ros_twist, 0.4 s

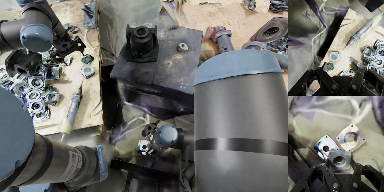R 137 -45 12, -8 8 -99, 67 -73 -11, 76. L 505 365 283, 0 0 -100, -64 77 0, 88. Camera 72 -1 871, 40 4 -92, 4 -100 -2

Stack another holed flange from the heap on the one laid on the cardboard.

right_twist: {linear: {x: 0.000, y: -0.001, z: 0.029}, angular: {x: 0.00, y: 0.00, z: 0.00}}
right_gripper: {position: 0.051}
left_twist: {linear: {x: 0.000, y: 0.000, z: 0.000}, angular: {x: 0.00, y: 0.00, z: 0.00}}
left_gripper: {position: 0.088}
